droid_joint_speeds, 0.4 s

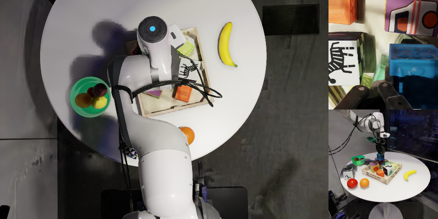R joints 3 26 0 -95 -2 122 20, 675 41 155, 1 -2 -100, 25 97 -2, 49. Camera 422 27 1200, 8 0 -100, -2 -100 0

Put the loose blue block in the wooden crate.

[0.00, 0.04, 0.00, -0.02, 0.01, 0.06, 0.01, 0.90]
